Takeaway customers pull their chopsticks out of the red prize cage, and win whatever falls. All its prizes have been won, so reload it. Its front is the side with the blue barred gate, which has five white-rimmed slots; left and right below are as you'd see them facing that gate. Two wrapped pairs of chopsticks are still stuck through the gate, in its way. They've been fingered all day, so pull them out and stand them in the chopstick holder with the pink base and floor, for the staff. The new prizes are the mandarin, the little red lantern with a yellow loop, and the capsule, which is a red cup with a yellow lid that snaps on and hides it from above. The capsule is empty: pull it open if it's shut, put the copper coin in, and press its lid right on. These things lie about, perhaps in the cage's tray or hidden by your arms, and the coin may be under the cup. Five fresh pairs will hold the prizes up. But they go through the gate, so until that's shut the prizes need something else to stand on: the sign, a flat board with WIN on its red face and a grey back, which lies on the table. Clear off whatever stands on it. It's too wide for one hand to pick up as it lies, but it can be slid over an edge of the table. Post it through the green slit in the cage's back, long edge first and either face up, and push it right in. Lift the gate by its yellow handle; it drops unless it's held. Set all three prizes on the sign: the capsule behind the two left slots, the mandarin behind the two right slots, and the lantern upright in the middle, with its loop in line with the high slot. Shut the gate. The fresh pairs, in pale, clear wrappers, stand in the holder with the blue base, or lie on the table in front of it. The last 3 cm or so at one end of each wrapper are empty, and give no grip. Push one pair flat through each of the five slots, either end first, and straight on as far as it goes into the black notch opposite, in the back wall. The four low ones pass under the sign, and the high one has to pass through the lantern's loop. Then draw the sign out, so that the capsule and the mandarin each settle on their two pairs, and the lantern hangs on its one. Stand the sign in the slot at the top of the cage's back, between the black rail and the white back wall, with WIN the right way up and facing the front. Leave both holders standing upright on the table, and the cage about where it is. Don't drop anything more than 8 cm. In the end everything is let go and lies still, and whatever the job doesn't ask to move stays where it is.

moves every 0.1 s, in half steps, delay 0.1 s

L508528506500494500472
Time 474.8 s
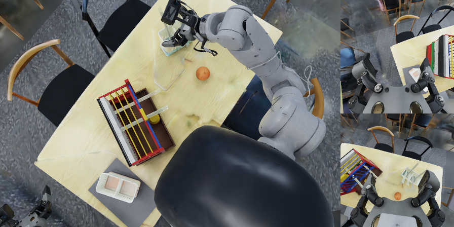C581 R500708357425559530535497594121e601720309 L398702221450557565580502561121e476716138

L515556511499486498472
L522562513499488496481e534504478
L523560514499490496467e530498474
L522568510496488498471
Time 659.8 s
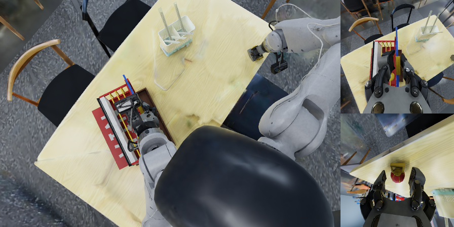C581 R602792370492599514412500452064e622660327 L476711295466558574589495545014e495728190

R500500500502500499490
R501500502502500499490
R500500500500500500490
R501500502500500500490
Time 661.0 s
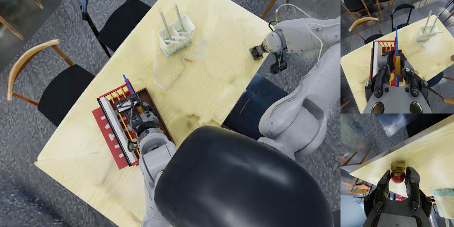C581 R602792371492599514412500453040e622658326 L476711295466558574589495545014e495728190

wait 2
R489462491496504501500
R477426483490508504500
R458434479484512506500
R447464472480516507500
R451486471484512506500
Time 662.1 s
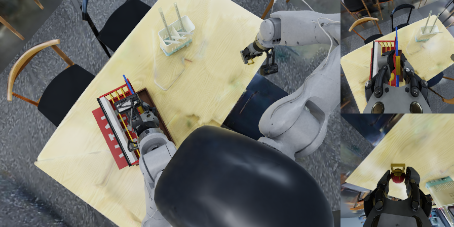C581 R586780358485599491406483471040e622654325 L476711295466558574589495545014e495728190

R443490462477516507500
R448490471482512507500
R449490472482514507500
R444488463477516507500
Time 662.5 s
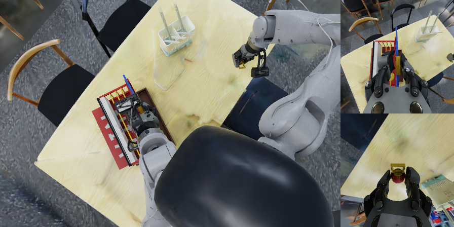C581 R576778352480596479404476485040e622657326 L476711295466558574589495545014e495728190

R450492470481512506500
R451490471482514507500
R446488465478516508500
R453490470481512506500
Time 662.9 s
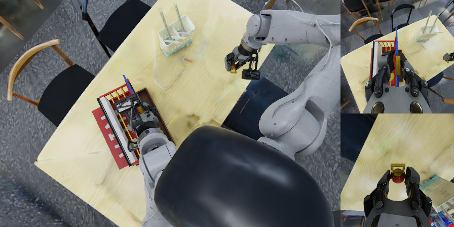C581 R566776344472590467405470499040e621661327 L476711295466558574589495545014e495728190

R450490470481514506500
R443488465478516508500
R453490470482512507500
R453492470481512506500
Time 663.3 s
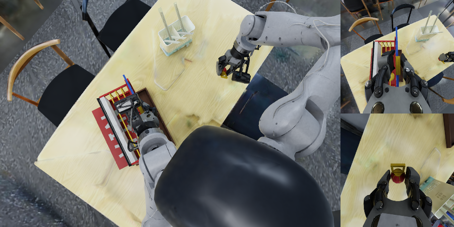C581 R557774339465584459406467511040e621664328 L476711295466558574589495545014e495728190

R444488463477516507500
R451490468481514506500
R453490470481512506500
R444488463477516507500
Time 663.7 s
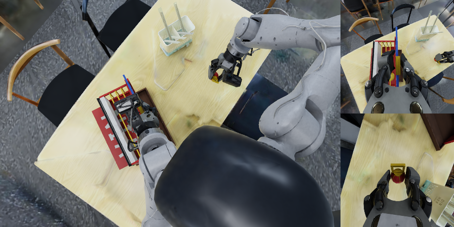C581 R546772331457576451410466527040e619669328 L476711295466558574589495545014e495728190

R451490468481512506500
R453492467481512506500
R443488462478516508500
R453490467481512506500
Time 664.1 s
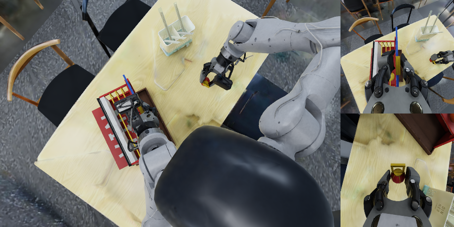C581 R535770325447565446416466542040e617673329 L476711295466558574589495545014e495728190

R456492464480512504500
R445490461477516507500
R456492464481512506500
R454492463481512506500
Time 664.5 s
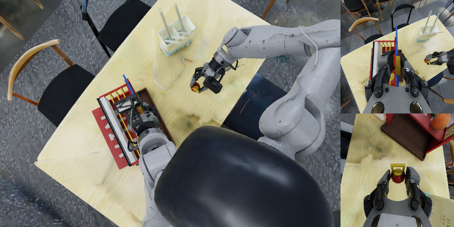C581 R526768318439555443422470555040e616678329 L476711295466558574589495545014e495728190

R447488461477516507500
R454490463481512506500e498534491
R454492463481512506500e498538489
R448490458476516505500
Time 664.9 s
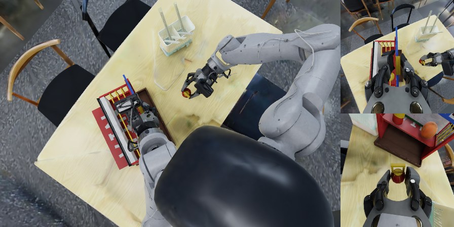C581 R516765313431544443430475566040e614683328 L476711295466558574589495545014e495728190

R457492460478512506500
R453488464480512507500
R445488461477516507500
R454490463481512506500
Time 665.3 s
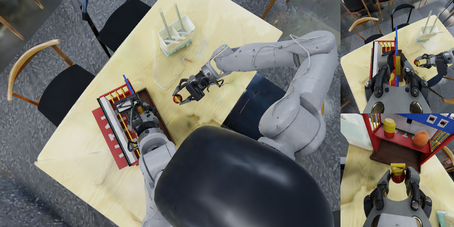C581 R507764306424534445437482576040e613689327 L476711295466558574589495545014e495728190

R454490463480512507500
R451490465480514507500
R456490464481512506500
R475494477490506504500
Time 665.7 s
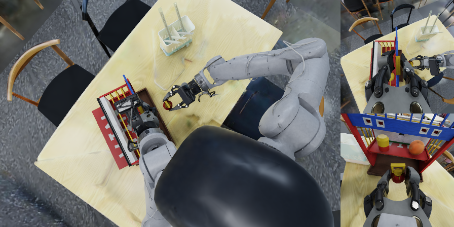C581 R497762299417522449446491584040e611697325 L476711295466558574589495545014e495728190

R479494481490504504500
R477494483490506504500
R477496483491506502500
R483496486491506502500
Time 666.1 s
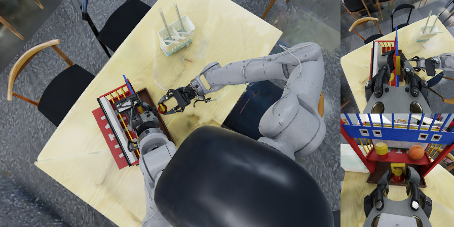C581 R493761296415517451450496586040e609701323 L476711295466558574589495545014e495728190

R484494488494504502500
R488496489494502502500
R489496491494502502500
R489498494496504501500
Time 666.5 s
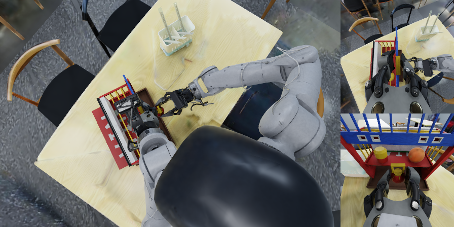C581 R490760294413514452452498588040e608703322 L476711295466558574589495545014e495728190

R491498492496504501500
R491496492
R493496492
R497498497
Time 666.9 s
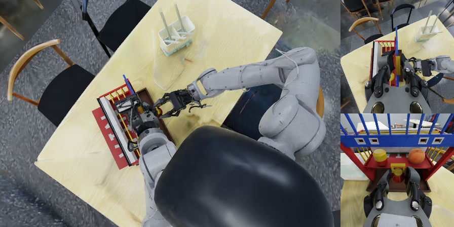C581 R488760293412513454453500588040e608704321 L476711295466558574589495545014e495728190

hold
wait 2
R475498487
R449498475
R438496469
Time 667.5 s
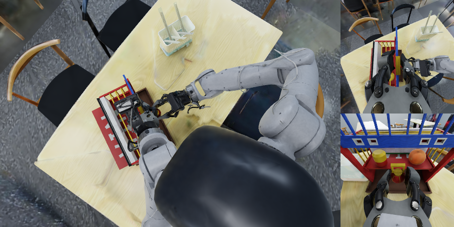C581 R486760292412513454453500588040e606706321 L476711295466558574589495545014e495728190

R440498470
R447500472
R449500472
R467506481
